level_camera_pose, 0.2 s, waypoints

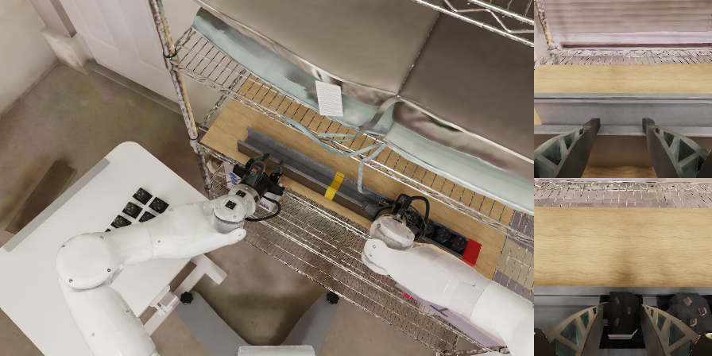R 344 965 363, 35 71 61, 87 0 -50, 30. L 32 969 504, 44 38 81, 88 -1 -48, 44. Camera 1206, 1 90 43, 100 -2 0
R586741341535571561587500450030 L508742376544538581588499452044

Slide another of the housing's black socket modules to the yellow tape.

R579741345535571561587500450029 L507746375544542580588500452044
